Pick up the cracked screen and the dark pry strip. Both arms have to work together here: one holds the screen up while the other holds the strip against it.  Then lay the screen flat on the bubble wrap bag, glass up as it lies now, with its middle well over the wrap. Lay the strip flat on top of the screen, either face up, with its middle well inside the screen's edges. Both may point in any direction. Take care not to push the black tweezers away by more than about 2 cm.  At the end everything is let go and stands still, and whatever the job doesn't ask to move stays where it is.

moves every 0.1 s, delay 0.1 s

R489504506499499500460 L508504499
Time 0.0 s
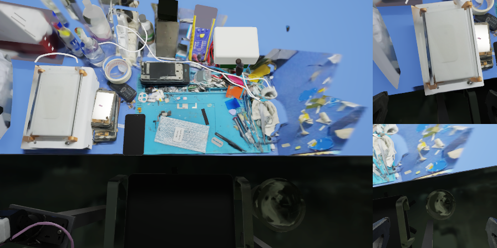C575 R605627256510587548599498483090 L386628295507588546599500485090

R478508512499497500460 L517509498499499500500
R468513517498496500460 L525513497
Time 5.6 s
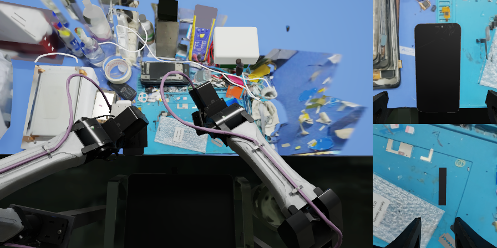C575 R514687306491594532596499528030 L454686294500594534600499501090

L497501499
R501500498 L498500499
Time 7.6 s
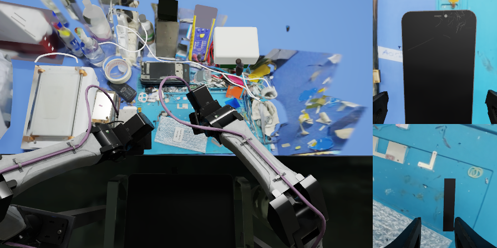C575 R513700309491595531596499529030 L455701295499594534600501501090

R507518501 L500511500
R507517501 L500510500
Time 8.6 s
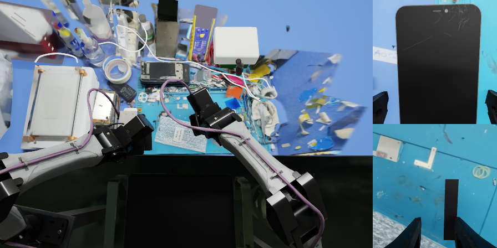C575 R513704309491594531596499529030 L455704295501594535600499501090

R506506501 L499503500
R506506501 L498503500
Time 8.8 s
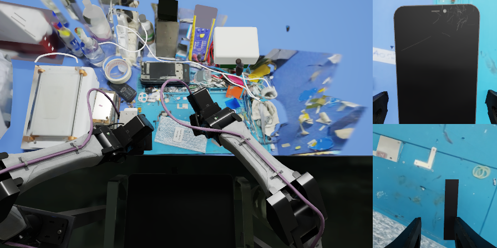C575 R513704309491594531596500529030 L455704295501594534600499501090

R506506501 L498503500
R506506501 L498503500
R506506501 L498502499
R505506501 L498504499
R506506501 L498506499
R505505501 L498506499
R506505501 L498505499
R506505501 L498505499
R505506501 L498505500
R505506501 L498505500
R506505501 L498505499
R506506501 L498505499
R506505501 L498505499
R505494501 L498505499
R505482501 L498505499
R508478502 L498505499
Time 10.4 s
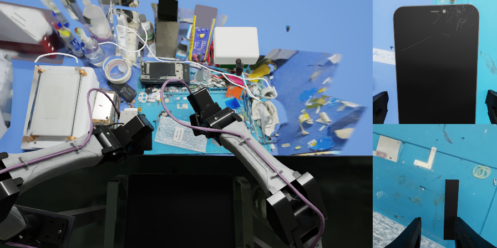C575 R513704309491594531596500529030 L455704295501594534600499500090

R509475504500502499500 L498505499
R506483504 L498505499
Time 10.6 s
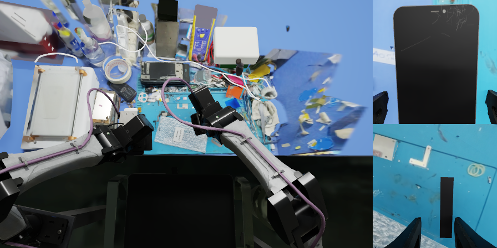C575 R515703309492595530596499528030 L455704295501594534600499500090

R501489504 L498505499
R498495503502501501500 L498505499
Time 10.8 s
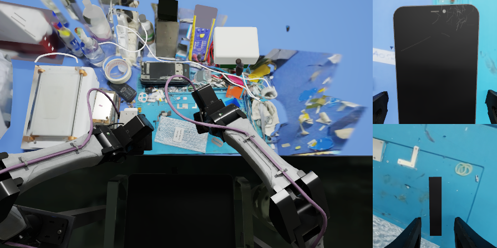C575 R516703310493595529596499527030 L455704295501594534600499500090

R497495502 L498505499
R497498502 L498505499
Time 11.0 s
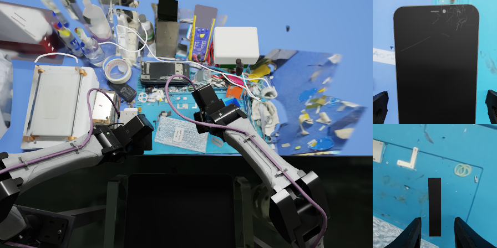C575 R516703310492595530596499527030 L455704295501594534600499500090

R497500501 L498505499
R497502501 L498506499
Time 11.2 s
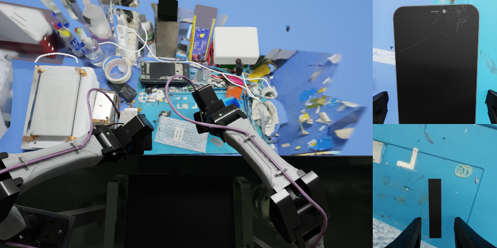C575 R516703310492595530596499527030 L455704295501594534600499500090

R498504500 L498505499
R499507499 L498505499
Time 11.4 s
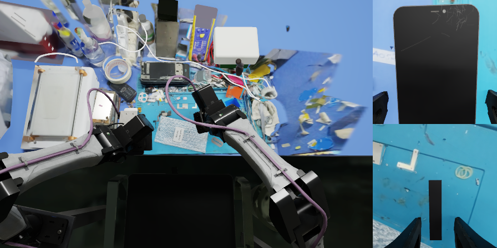C575 R516704310492595531596500527030 L455704295501594534600499500090

R498506499 L498505499
R499506498 L498505499
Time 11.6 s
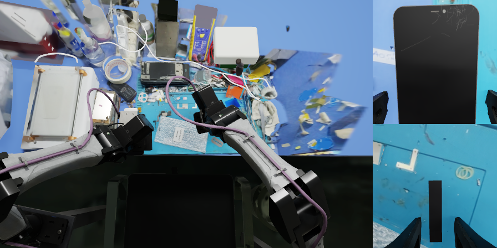C575 R516704311492595531596500527030 L455704295501594534600499500090

R499506497 L498505499
R500506497 L498506499
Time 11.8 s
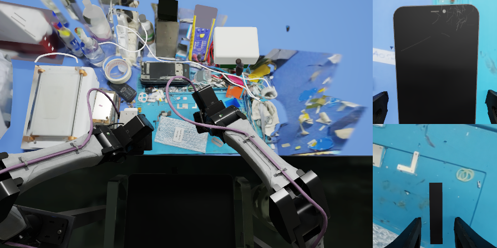C575 R516704311491594532596500527030 L455704295501594534600499500090

R500506496 L498505499
R500506496 L498505499
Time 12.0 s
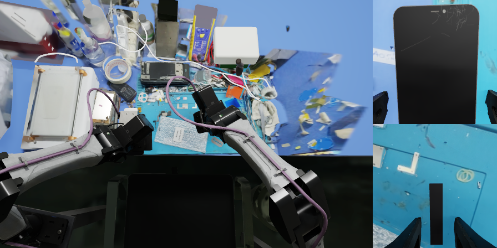C575 R516704311491594532596500527030 L455704295501594534600499500090

R500506496 L498505499
R500506496 L498505499
R500506496 L498505500
R500506496499500499495 L498505499499500500495
R500506496499500499495 L498505499499500500495
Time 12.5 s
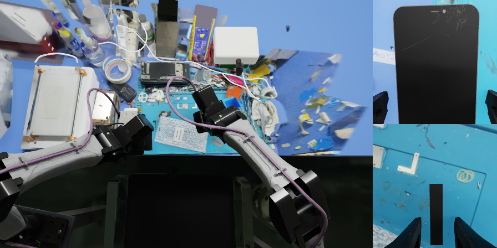C575 R516704311491594532596500527029 L455704295501594535600499500089

R501506495498500498494 L498505499499500500494
R501506494498500498494 L498505499499500500494
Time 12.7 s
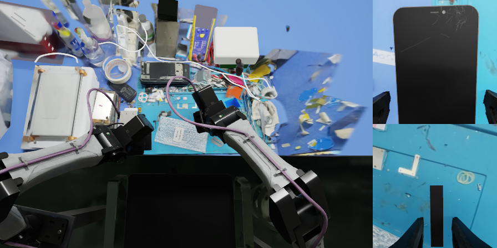C575 R516704312491594533596500527025 L455704295501594535600499500085

R501506494498500498494 L498505499498500500494
R501505495498500498494 L498505498498500500494
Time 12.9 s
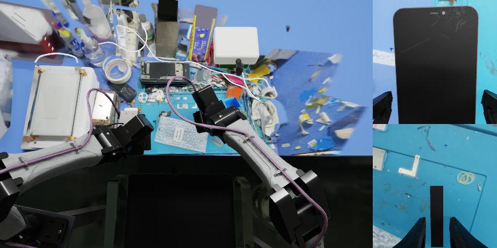C575 R516704312491594533596500527021 L455704295501594535600498500081

R502506494498500498494 L498505498498500500494
R502505494498500498494 L498505498498500501494
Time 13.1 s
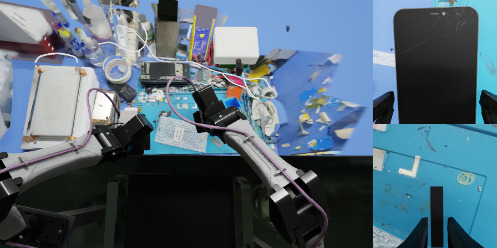C575 R515704312490594533596500527017 L455704296502594535600498500077

R503505495498501498494 L498505498498500501494
R503505496498501498495 L498505497498500501494
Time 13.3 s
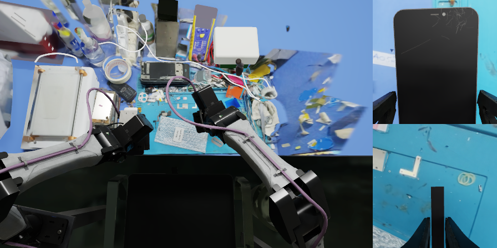C575 R515704312490594533596501527012 L455704296502594535600498500074

R504505496498501498495 L498505497498500501494
R504505495498500498495 L498505497498500501494
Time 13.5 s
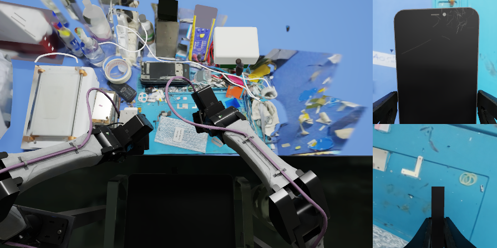C575 R515704312490594534596501527010 L455704296502594535600498500072

R504505496498500498495 L498505497498500501495
R504505496498500498507 L498505497498500501507
